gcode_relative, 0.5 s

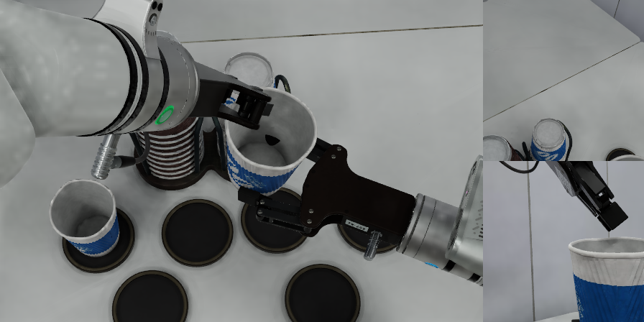R 385 10 246, 47 88 0, 88 -47 0, 59. L 404 35 349, 47 -38 -79, -58 -82 5, 17. Camera 110 57 782, 47 -4 -88, -8 -100 0

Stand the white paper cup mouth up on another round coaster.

T1 G91 G1 X0.0 Y0.0 Z0.1 A0.1 B0.0 C0.0 S55.0
T2 G91 G1 X0.9 Y1.7 Z-18.5 A0.0 B0.0 C0.0 S14.7
